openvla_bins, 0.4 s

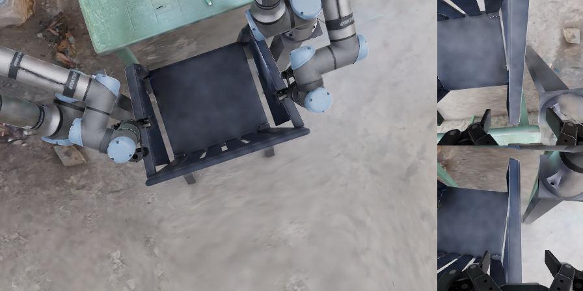R 252 -215 1476, -13 -28 95, 90 -43 0, 88. L -303 -93 1479, -6 -35 93, -98 21 2, 87. Camera 1597, -3 -3 -100

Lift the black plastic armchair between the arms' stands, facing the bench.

done
